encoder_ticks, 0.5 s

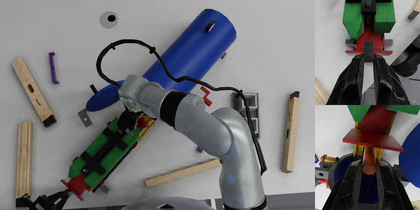R joints -115 -11 115 24 41 3 63, 282 45 130, 4 -1 -100, 54 84 1, 17. L joints 85 47 42 -32 -35 -6 -51, 74 241 116, 52 -48 -71, -68 -73 0, 10. Camera 123 12 839, 23 -1 -97, -4 -100 0
744,1925,3360,2322,2516,2087,2762,17,3018,2588,2522,1681,1652,1979,1465,10

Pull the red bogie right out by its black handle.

752,1931,3368,2333,2509,2089,2755,10,3019,2588,2523,1681,1652,1979,1465,4
